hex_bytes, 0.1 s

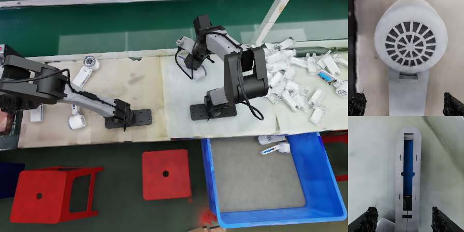R 79 807 483, -25 95 16, 53 0 85, 52. L -607 800 283, -6 96 26, 99 2 14, 73. Camera 859, 0 96 28, 100 0 0

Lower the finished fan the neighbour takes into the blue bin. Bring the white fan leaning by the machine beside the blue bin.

8067FE8248008008006F77FC7FA818808801805374
